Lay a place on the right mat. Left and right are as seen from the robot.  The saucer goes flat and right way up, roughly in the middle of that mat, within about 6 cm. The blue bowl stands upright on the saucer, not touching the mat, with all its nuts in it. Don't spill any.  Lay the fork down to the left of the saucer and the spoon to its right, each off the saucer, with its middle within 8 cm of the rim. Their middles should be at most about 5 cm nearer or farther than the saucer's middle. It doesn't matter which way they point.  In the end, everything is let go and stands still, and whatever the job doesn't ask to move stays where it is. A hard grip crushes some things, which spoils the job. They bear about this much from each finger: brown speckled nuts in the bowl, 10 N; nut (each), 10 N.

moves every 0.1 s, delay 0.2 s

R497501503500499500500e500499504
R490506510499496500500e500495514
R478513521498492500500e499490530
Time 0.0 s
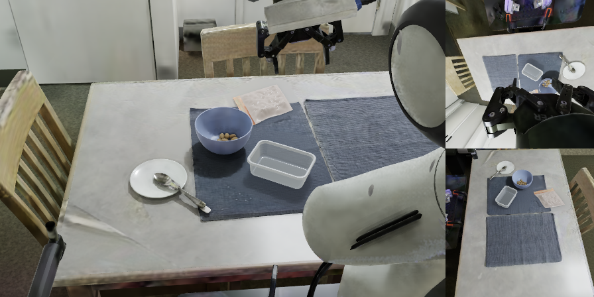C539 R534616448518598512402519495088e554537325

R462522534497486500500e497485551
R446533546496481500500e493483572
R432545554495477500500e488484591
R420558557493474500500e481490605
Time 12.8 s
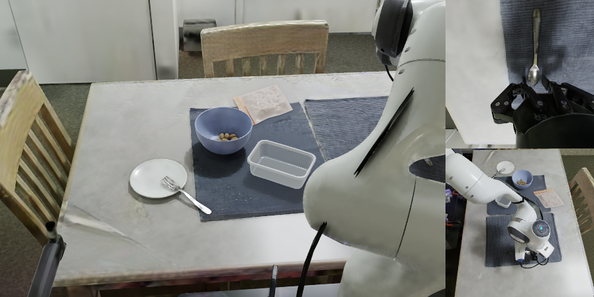C539 R627705522500600500400500491046e584584425

R499455497
R497462492
R496471488497500501500
R495483486497500501500
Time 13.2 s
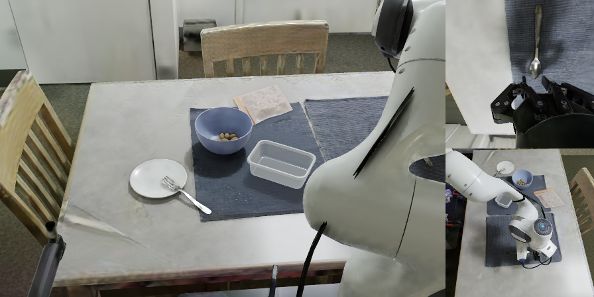C539 R628699526501600502400501491046e584583425

R495491485496500501500
R495494484496500501500
R495494485496500501500
R496493487
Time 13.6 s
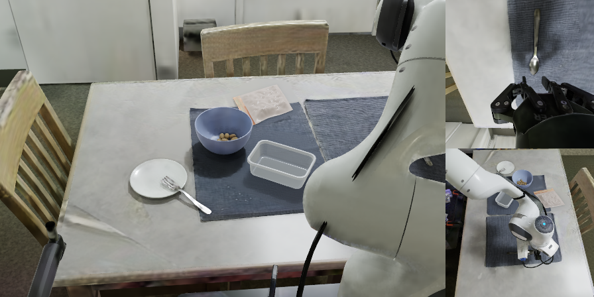C539 R628695526501600503400501491046e583581424

R497493490
R499494493
R500496496
R501499498
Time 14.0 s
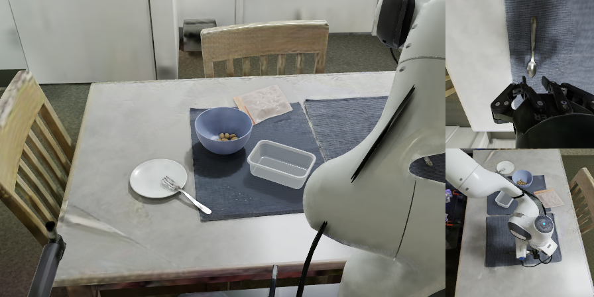C539 R627694523500600500400500491046e583579423

R502502500
R502503501
R502502502
R503502503
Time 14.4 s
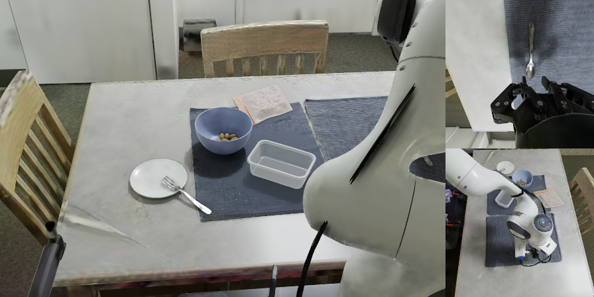C539 R626693522499600499400499492046e583577422

R502502503
R502502503
R502502503
R502502503
R502502503
R492500505501499500500e498500501
R465497510501496501500e489494501
R424493516501492502500e477484500
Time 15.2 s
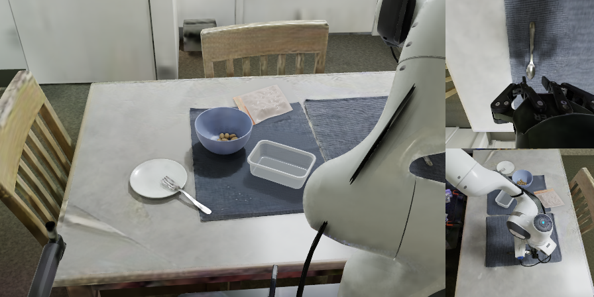C539 R627693522500600499400500491046e582577422

R376486516501488503500e462471496
R394486509501490503500e468471494
R366478497501487503500e459459486
R342472479501483503500e453449476
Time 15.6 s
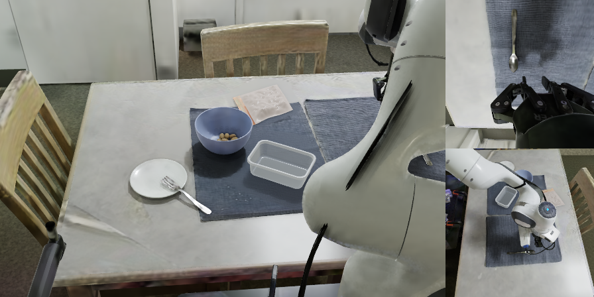C539 R606693527498600499401498484046e577576423

R378476476501487503500e465456477
R351472457501483502500e457450468
R403478461501488501500e472461472
R376476440501483500500e466455463
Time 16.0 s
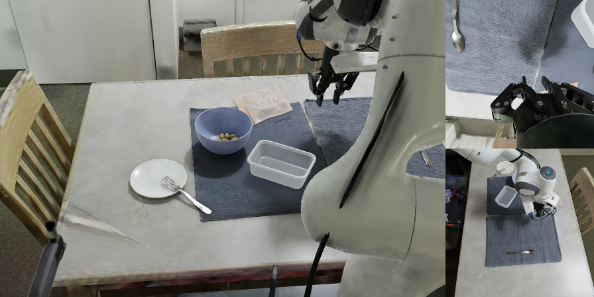C539 R562688527494600499405494469046e564567421

R356474416501478500500e460451453
R387478427501482499500e469459459
R380477406502480498500e466456450
R391478392503478497500e469457443
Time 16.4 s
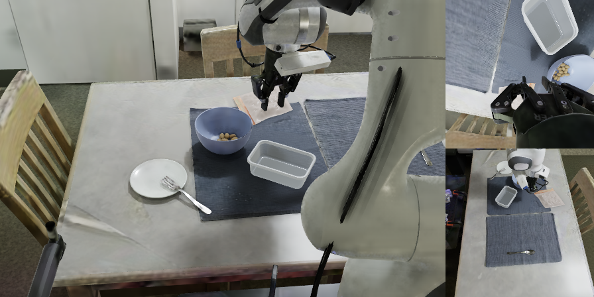C539 R529683516493600497411493455046e554559415

R428483415503483498500e481466453
R434484407504483497500e482467449
R449486410504483496500e486470449
R458489414504484496500e489474451
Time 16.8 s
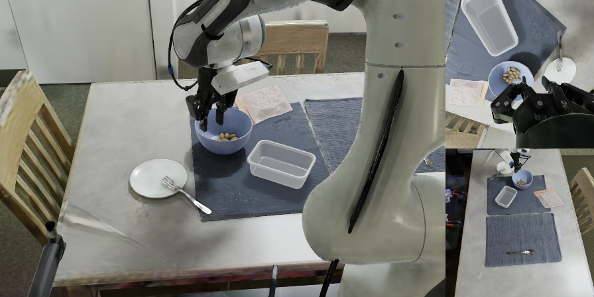C539 R490679488495600496423494437046e543549404

R471491431504488497500e493479459
R489491458504493498500e498484470
R502492482504497499500
R509493497503499500500
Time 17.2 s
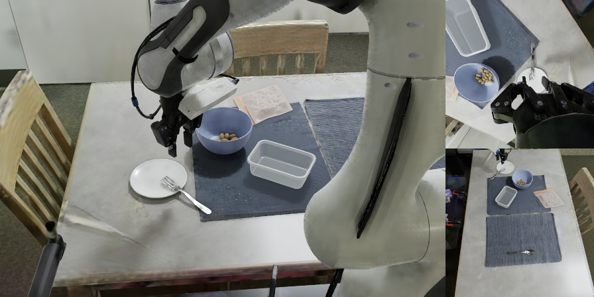C539 R473677463499600497434497425046e538543393

R508495501
R506495501
R505495500
R504495499
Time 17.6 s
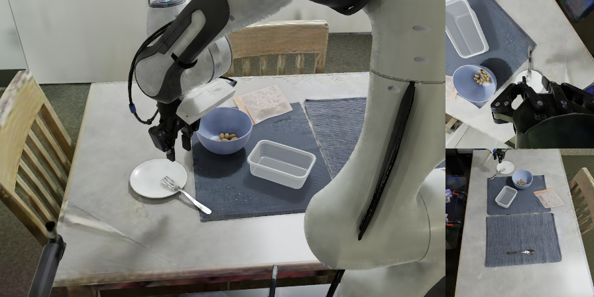C539 R472677459501600498435499424046e538542390

R502496498
R501497498
R500498498
hold
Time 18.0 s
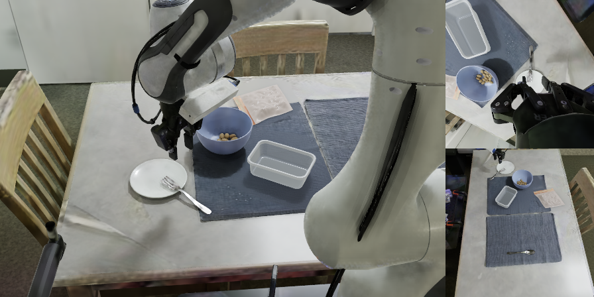C539 R474676459500600500435500424046e539541389

hold
R499501501
R498502501
R498502501
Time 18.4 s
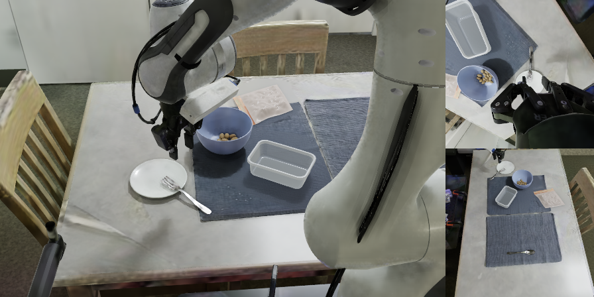C539 R474675459500600500436501423046e539540388

R498502500
R498502500
R498502500
R498502501
R500516497
R502531494
R503541491
R505550490499501500494
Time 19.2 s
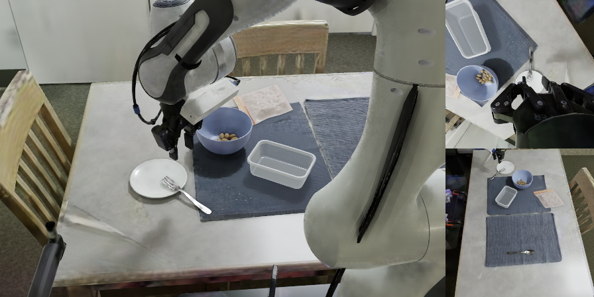C539 R474676458500600500436500423046e539541388

R505552491500502499494
R504550493
R502549495
R500547498
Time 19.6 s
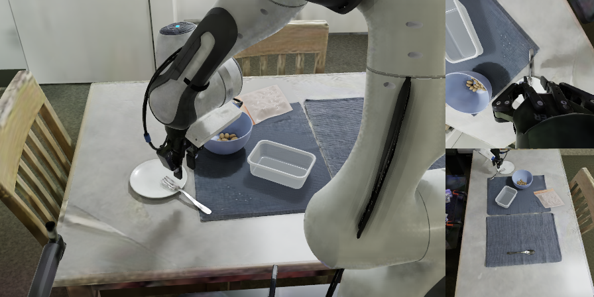C539 R475689455499600500437499422040e537545395

R500539500
R499533502
R498521505
R498511506
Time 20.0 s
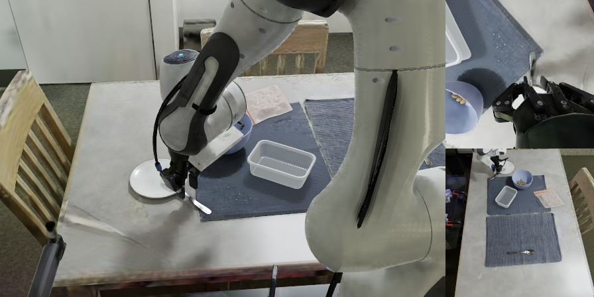C539 R476701453499600499437499422040e534550402

R498505507
R498502506
R499502506
R499502505
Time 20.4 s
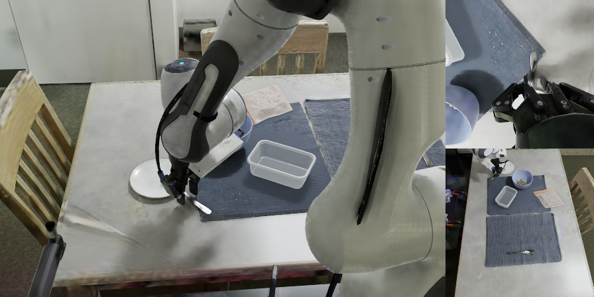C539 R476705453499600499437498422040e533552404

R500503504
R500503502
R500502501500500500460
R501502500499500500460
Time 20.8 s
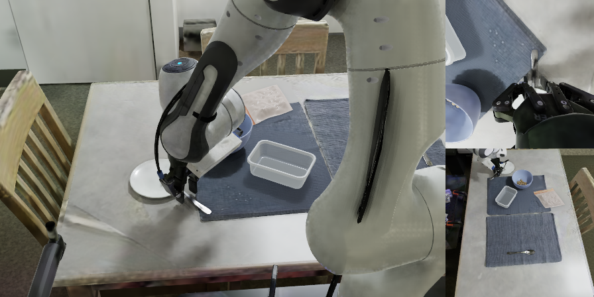C539 R476705454500600500436500423040e532552404

R501500500499500500463
R501500500500500500474
R501499500500500500483
R501499500500500500492
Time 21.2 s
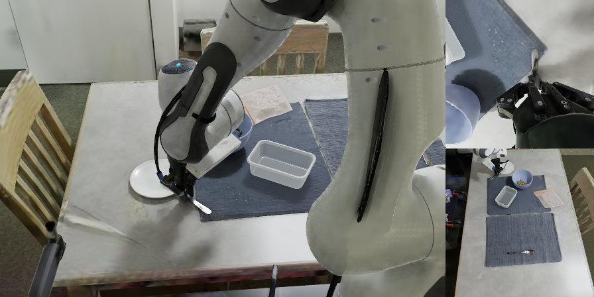C539 R476706454500600500436500424013e532553404

R501490499500499500492
R501481499500499500492
R501465499
R502450498
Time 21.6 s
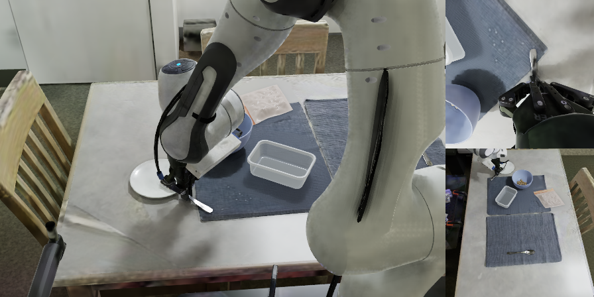C539 R475706455500600500435500424008e532553404

R503433497
R505420495
R507414492
R508412489
